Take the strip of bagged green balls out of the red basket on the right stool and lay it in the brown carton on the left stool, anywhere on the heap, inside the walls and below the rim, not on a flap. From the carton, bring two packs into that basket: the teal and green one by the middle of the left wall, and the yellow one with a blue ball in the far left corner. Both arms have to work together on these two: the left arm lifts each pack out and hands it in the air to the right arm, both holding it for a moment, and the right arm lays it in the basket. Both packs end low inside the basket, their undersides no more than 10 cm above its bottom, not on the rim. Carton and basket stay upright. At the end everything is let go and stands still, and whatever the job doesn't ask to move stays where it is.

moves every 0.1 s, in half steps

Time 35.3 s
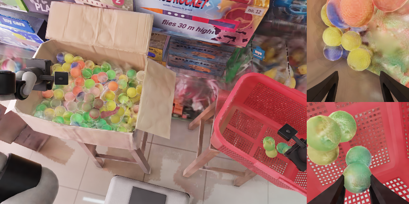C566 R622704290501597524578484561032e589597221 L406678360510579561490562422057e398573278

R500514500 L508518515496496501500
R498520500 L505526513492496500500
R497528497 L500532508492496500500
R498530499 L500532510496496499500e483538498
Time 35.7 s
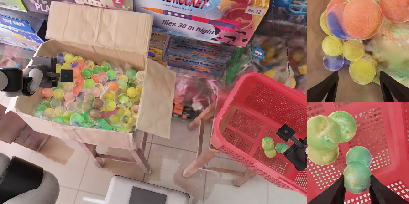C566 R622707291502597525577483561032e589599222 L409681364509580560490560421057e397577280

R498522499 L497522505e482530494
R496512499 L492524502
R498504499 L494526510
R500502498500500500533 L497520505496498501460
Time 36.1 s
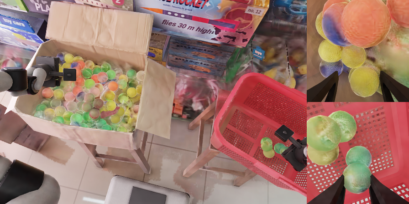C566 R622709291501597524577483561033e588600223 L409685367509580560491560421050e395582280

R500502498500500500533 L495514495496498501460
R500502498500500500529 L495506495498498500460
R500502498500500500509 L496502499498498500469
R499504496 L496500499498498500469
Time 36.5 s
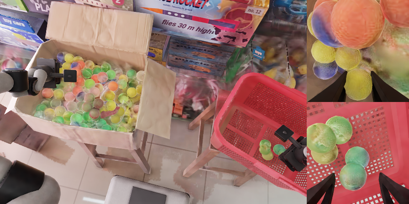C566 R622709291502597525577483561063e588600223 L409686366509580559491559420031e395583280

L496500499498498500469
L496502499
R500470498 L498466492
R500442498 L499430488
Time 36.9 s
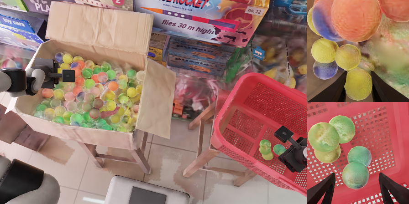C566 R621708290501597524577484562063e589599222 L407683364508582557492558419031e396579279

R502420500 L512390499
R505414503 L522374505
R497418505 L534394496494506491490
R488426503 L544418485484508483490
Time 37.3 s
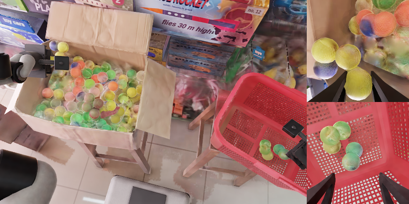C566 R620692291502597525577483562063e588588217 L412663363512583554494555417031e398564273

R483426508 L550442476476508477490
R482424511 L556454468472510476490
R482424511 L556456468471510474490
R480426511 L553456471473508474490
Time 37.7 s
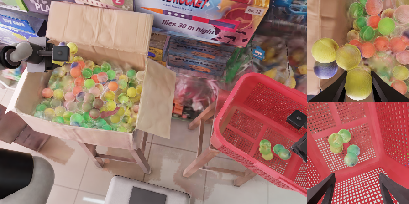C566 R616678293502597525577483562063e587580214 L423655356530589534495537407031e399558269

R480428509 L549454474473508476490
R480428509 L553456471473510474490
R480426509 L555454472473510474490
R480426509 L557452474473510474490
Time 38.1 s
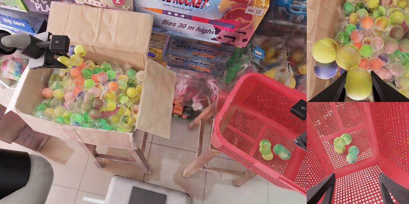C566 R612665295502597524577483562063e585574210 L433647349547587512495516401031e398557267

R476426510 L557450474473510474490
R474426512 L555454472473508474490
R472426513504498499500 L555456472473508474490
R468430512506494499500 L555456470473510474490
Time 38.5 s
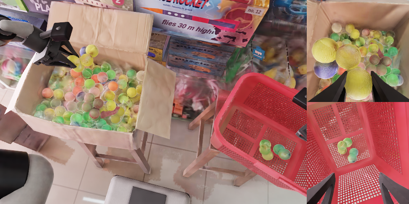C566 R607652298502597526576482563063e583569207 L445637343563577492490498401031e396559267

R465438508510488500500 L553458471473510474490
R465442510514484499500 L552464469469508475490
R463448509516482498500 L552464469469508475490
R459454508516482498500 L550462467471508474490
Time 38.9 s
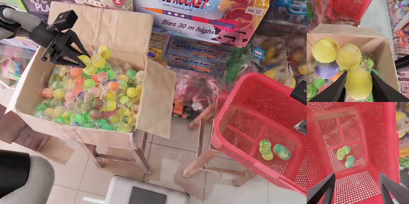C566 R599641300499594535568475569063e581565202 L456628336574561472482479404031e395562269

R456458506514482499500 L550462467471508474490
R456456506514482497500 L550462469471510474490
R474470504510490498500 L529480483482506486490
R492488500 L505502495493500498490
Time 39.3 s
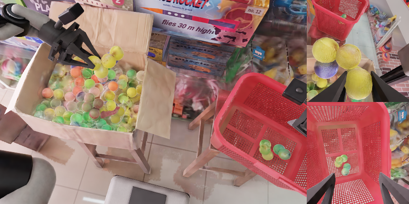C566 R592635301496591542560469573063e578562198 L464622332580545460473468409031e395565271

L498504500
hold
hold
hold
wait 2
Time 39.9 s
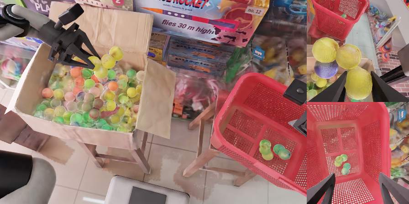C566 R593635301497591542561469573063e578562198 L464622331580545461473468409031e395565271

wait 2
R493502506501496498500e503502503
R476510527502486493500e508508517
R445520552507470488500e517520535
R404532579511454487500e526532555
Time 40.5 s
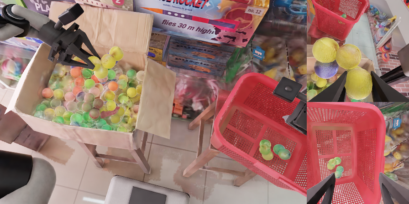C566 R587636308498589545548461579063e580565201 L464622331580545461474468409031e395565271

R364536593515444486500e530542571
R333530600523436486500e528552582
R299522598532428488500e524562589
R271512582536426495500e518572592
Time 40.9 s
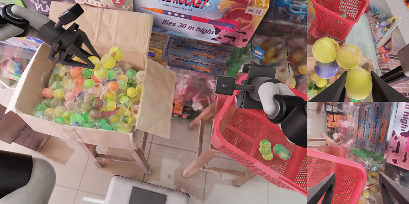C566 R554639327484579559505441581063e585575216 L464622331580545461474468409031e395565271

R253494560541426500500e510576592
R250472538547428505500e501578588
R260450513547432509500e493578582
R279440490545440514500e487576573
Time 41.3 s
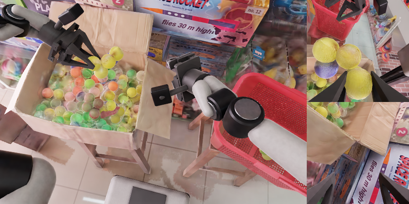C566 R507632334452558566473419551063e585589233 L464622331580545461474468409031e395565271

R309430476543450516500e483568564
R348434469537460516500e482556552
R392444469528470514500e484542537
R435464479516482508500e489528523
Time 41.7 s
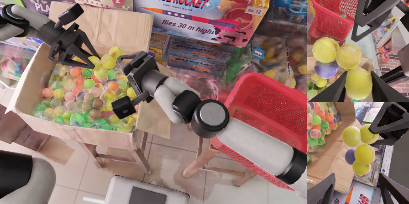C566 R480621328431537562471407523063e582598242 L464622331580545461474468409031e395565271

R473484492507492504500e495514512
R492496500
hold
hold
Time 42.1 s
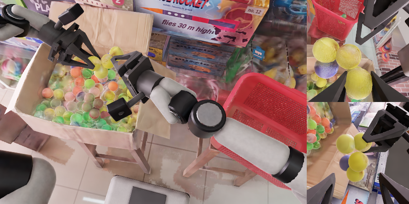C566 R478619327429535561471406520063e581599243 L464622331580545461474468409031e395565271

hold
R492502508498500499500
R485502516495502495500
R484504518492502494500
R486502518494502493500e485482524
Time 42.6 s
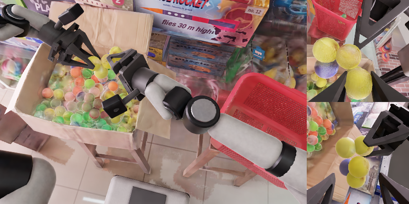C566 R475621330430539560469408524063e580600246 L464622331580545461474468409031e395565271

R492502516497502495500e488476519
R491502513
R490502511498502499500
R490506511
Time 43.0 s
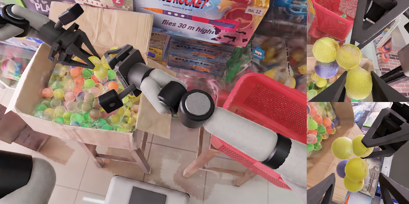C566 R473621332431540560468409524063e578599249 L464622331580545461474468409031e395565271

R492506510497500497500
R494508508
R494504508
R493504506497502497500e490486511
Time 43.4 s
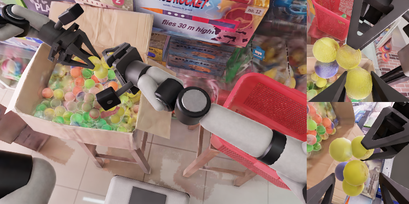C566 R472622333431542559467409526063e576599251 L464622331580545461474468409031e395565271

R497504505e494482508
R495500505
R496502507
R494506508
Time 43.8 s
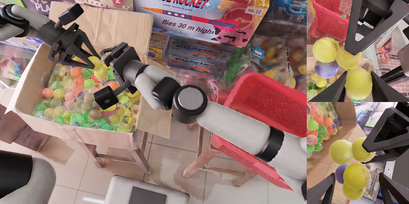C566 R471622334432543559466410526063e575597253 L464622331580545461474468409031e395565271

R494506508
R494506508
R494506508
R496506507
